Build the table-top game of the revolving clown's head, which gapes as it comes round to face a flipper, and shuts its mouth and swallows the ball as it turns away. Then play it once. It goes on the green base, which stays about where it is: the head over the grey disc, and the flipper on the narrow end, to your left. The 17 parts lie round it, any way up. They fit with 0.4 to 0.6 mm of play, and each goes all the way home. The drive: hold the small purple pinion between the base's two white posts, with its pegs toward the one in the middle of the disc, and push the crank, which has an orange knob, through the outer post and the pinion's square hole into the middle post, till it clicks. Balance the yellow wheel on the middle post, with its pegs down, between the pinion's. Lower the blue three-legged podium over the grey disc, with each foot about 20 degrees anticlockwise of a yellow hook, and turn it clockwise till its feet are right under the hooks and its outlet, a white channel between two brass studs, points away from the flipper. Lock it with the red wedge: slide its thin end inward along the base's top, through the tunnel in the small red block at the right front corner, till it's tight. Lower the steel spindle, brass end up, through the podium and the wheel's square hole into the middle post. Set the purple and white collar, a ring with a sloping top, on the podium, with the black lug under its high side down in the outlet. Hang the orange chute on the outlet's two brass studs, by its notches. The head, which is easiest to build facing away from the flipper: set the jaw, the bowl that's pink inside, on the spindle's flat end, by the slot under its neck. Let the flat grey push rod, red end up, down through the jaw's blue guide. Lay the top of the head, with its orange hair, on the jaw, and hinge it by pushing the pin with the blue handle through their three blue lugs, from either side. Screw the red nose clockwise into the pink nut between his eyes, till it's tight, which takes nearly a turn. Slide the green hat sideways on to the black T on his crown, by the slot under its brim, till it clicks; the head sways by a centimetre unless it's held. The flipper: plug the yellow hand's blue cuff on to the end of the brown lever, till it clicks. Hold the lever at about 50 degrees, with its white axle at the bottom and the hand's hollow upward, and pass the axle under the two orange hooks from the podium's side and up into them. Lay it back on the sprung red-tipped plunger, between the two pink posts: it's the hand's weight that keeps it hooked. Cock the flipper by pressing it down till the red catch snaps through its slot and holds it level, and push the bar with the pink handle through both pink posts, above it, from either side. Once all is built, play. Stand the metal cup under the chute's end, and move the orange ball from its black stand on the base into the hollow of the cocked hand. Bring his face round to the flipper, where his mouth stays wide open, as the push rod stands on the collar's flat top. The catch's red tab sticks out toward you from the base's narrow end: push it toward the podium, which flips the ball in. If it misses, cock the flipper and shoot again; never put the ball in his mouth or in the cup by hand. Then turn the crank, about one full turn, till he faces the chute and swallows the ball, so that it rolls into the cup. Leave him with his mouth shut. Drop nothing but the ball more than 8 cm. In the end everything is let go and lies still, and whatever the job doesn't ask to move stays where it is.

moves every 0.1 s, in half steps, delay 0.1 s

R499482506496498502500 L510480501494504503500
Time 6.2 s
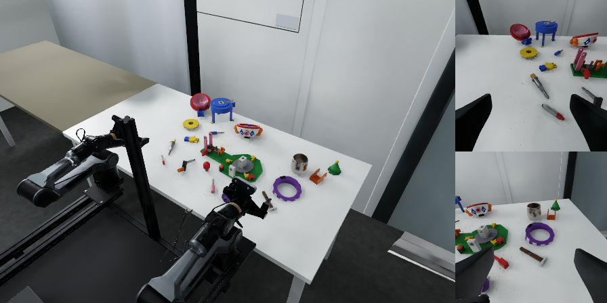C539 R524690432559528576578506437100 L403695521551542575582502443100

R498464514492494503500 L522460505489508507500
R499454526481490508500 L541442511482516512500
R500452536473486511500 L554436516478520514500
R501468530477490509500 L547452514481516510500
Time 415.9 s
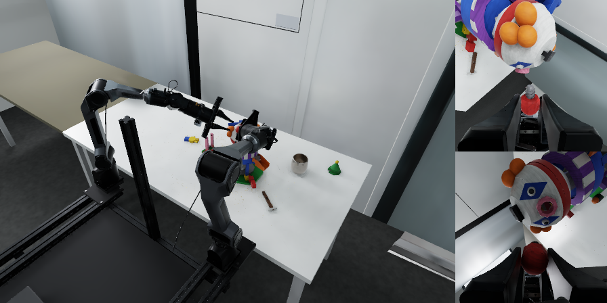C539 R510667490472550582464574443031 L503664493589545500538426556026

hold
L490486501
L482472500
L481458508500502504500
L488450519499502506500
L507460525501504506500
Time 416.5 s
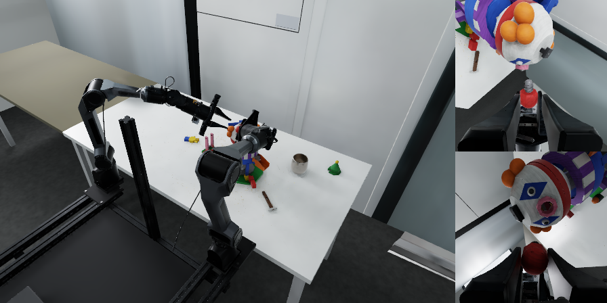C539 R510667490472550582464574443031 L500660494588548499541427555026

L523474527501506506500
R502476500502498496490 L522490517502504504500
R502452500503496492490 L515504506
R504446498509490479490 L510504499
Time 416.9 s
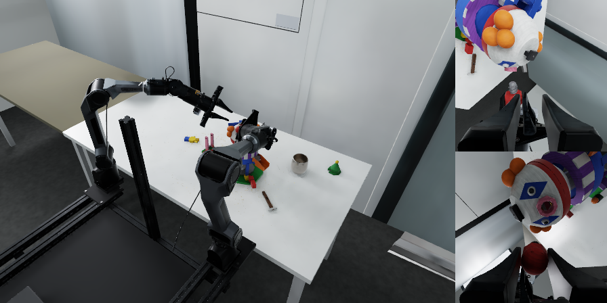C539 R510665490471551581467575442031 L502657498587550498543427554026

R508454497512486469490 L508500497
R511472495513482461490 L508498499
R515482496513482457490 L508498499
R515486494513480455490 L506498497
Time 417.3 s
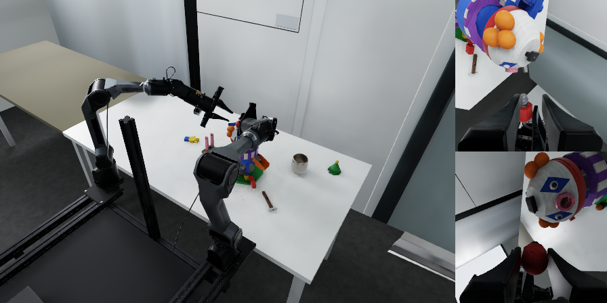C539 R510660489473551582487582444031 L502657498587550498543427554026

R515488494513480455490 L502498496
R515492496513480455490 L502500496
R515494496515482455490 L500500496
R515494496515482455490
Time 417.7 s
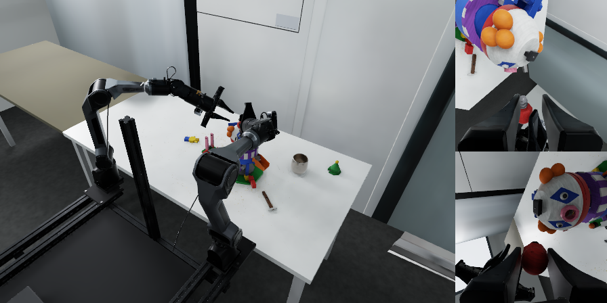C539 R512659488475552582515586450031 L503657498587550498543427553026

R513498493513482457490
R515502494513482457490
R515504494513482457490
R515504496513482457490
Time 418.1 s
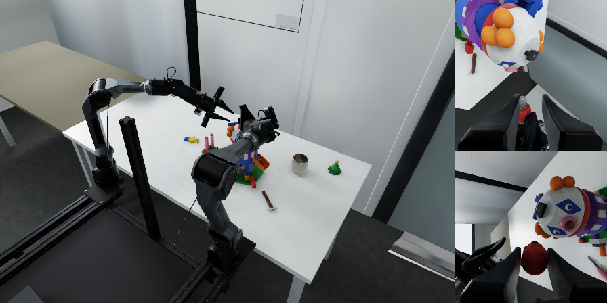C539 R513660487477553582541581459031 L503657498587550498543427553026

R515502496513482457490
R515502496513482457490
R517502496513484457490
R516502498513484457490
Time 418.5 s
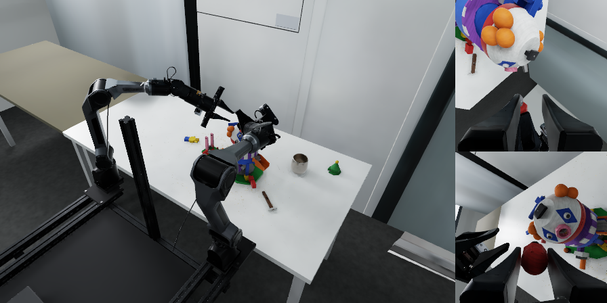C539 R514662485479553582565571471031 L503657498587550498543427553026

R518502498513484457490
R518502498513484457490
R516504498513484457490
R516504498513484459490
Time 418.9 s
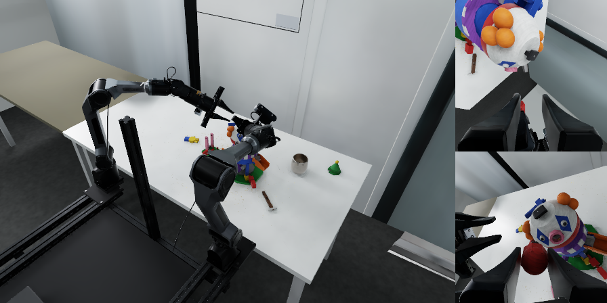C539 R515663485481553583583554484031 L503657498587550498543427553026

R516504498513484459490
R518504498513484457490
R516504498513484457490
R516506498513484457490
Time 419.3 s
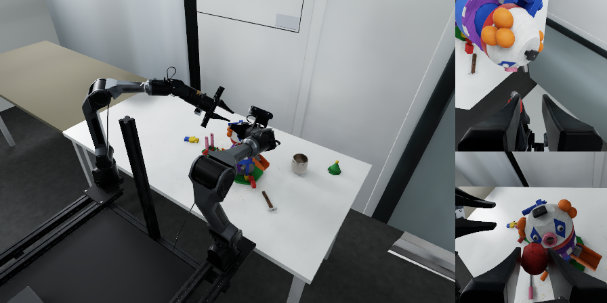C539 R516665484483553583594533498031 L503657498587550498543427553026

R516506498511484457490
R518506500511484457490
R518508500511484457490
R516510500511484459490
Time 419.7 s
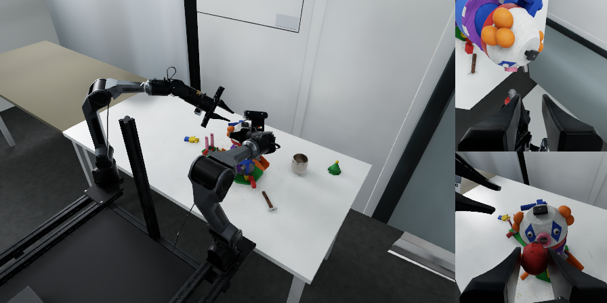C539 R517667483486552584599508512031 L503657498587550498543427553026

R516510502511486459490
R513514506511486459490
R513516508509484459490
R509512507507490473490
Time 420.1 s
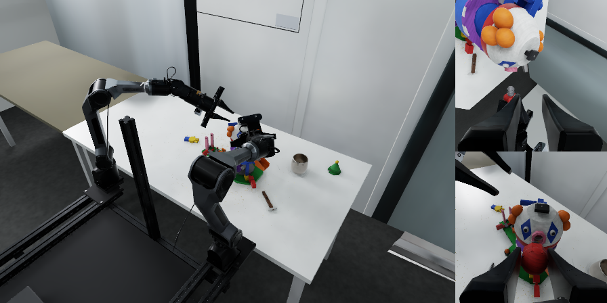C539 R518669483489551586596483522031 L503657498587550498543427553026

R509512511504496484490
R507514513
R506518515500502498490
R506520515500502498490
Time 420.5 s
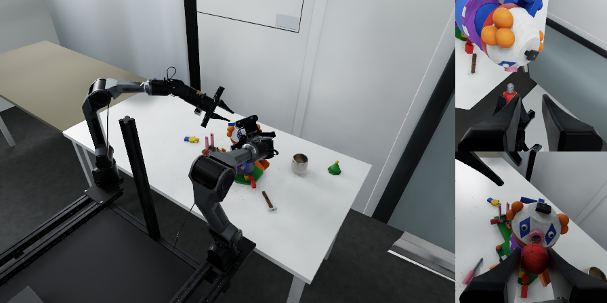C539 R518670484490550586593475526031 L503657498587550498543427553026

R506520515500500498490
R506518515500502498490
R507512511
R507508509
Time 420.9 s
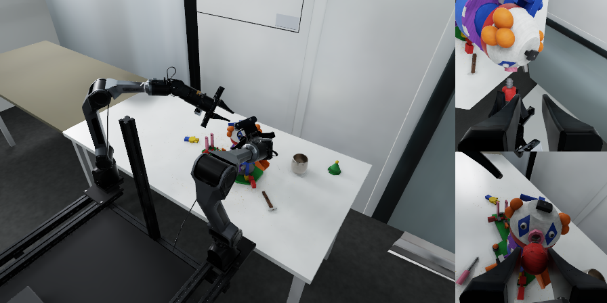C539 R519673486491550586592472527031 L503657498587550498543427553026

R507506507
R505506505
R505506505
R505506505
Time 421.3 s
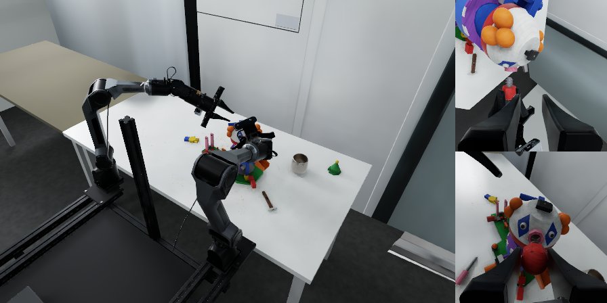C539 R519673486491550586592472526031 L503657498587550498543427553026

R505504505
R504502502
hold
hold
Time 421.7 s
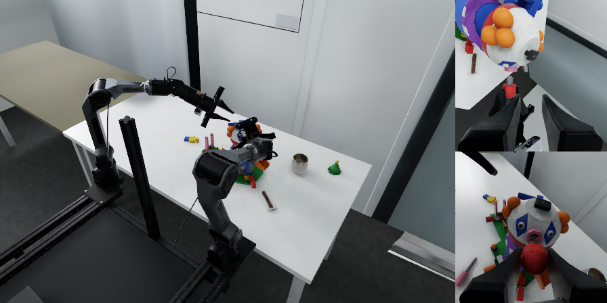C539 R519674486491550586593473525031 L503657498587550498543427553026

hold
R500502504
R499502510500498500490
R499504512
R498502514502498498490
R499496510
R501494508
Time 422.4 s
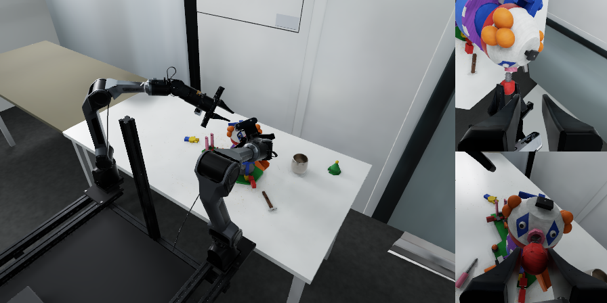C539 R519675488491550586593474526031 L503657498587550498543427553026

R502494504
R500494502
R500494502
R500494502
R500494502
R502494502
R502496500
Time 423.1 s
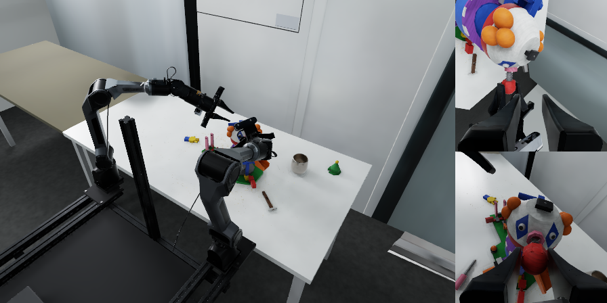C539 R519675488491550586593473526031 L503657498587550498543427553027

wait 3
R499502506
R499504512500502502490
R499504510
R499508510
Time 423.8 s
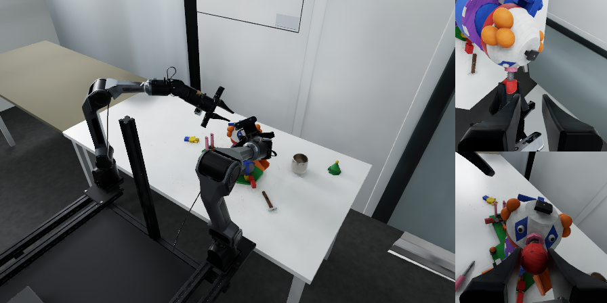C539 R519675490491550586593473525031 L503657498587550498543427553026

R499510510
R501508508
R502506504
R502504502
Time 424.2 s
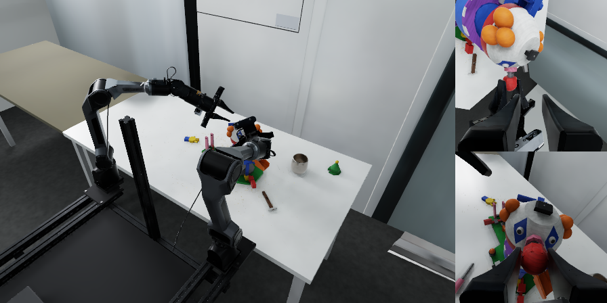C539 R519675491491550586593473525031 L503657498587550498543427553026

hold
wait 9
R496504502501512512490
R492506503499526522490
R488506503500536532490
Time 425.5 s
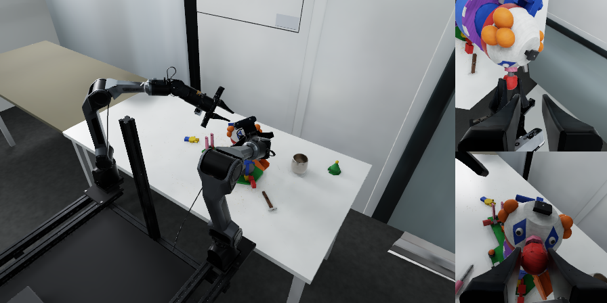C539 R518676492494549587595477520031 L503657498587550498543427553026

R486506500500542534490
R486508498498542552490
R488508499498542568490
R486508498499540578490
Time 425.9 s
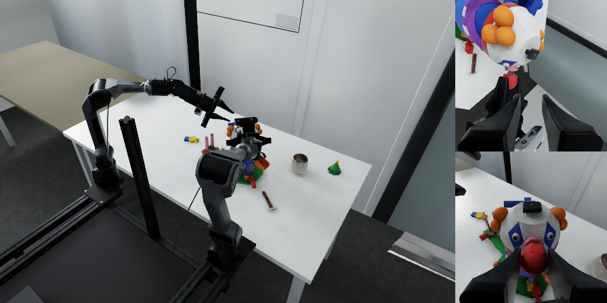C539 R518676492504548587600500496031 L503657498587550498543427553026

R486508498499540580490
R488508501499540580490
R488508501499538578490
R488508499501536579490
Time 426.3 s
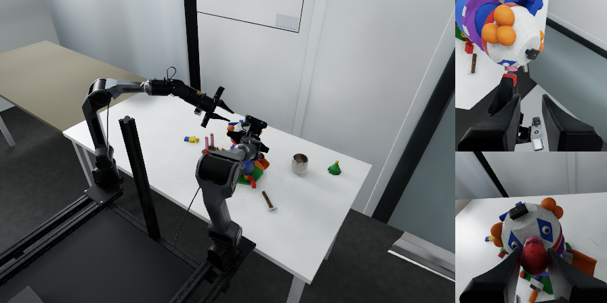C539 R518676492504549587587540473031 L503657498587550498543427553026

R488508499501538579490
R488508501499538580490
R490508501499538578490
R490506501499536576490
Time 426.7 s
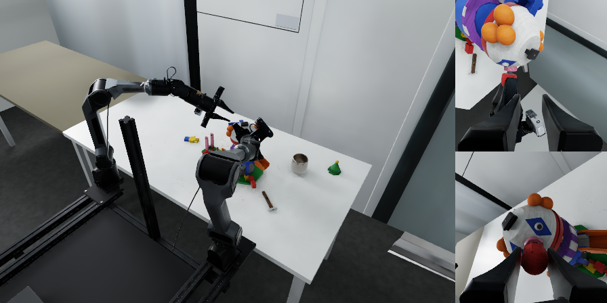C539 R518677492503550587553573457031 L503657498587550498543427553026

R490506501499536574490
R490506501499536574490
R492506501499536574490
R490506501499536574490
